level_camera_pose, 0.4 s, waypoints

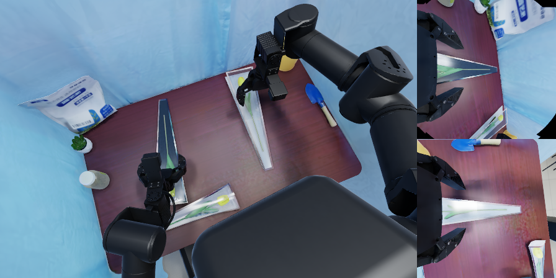R 177 758 363, 5 97 -22, -97 0 -23, 108. L -159 757 160, -11 68 73, 99 0 15, 108. Camera 836, 0 96 28, 100 0 0
R544690341505597478403500477108 L460689290489568573599500515108

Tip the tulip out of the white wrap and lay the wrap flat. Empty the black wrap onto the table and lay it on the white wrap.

R543697340505598481403500476108 L460696294490570571599500514108
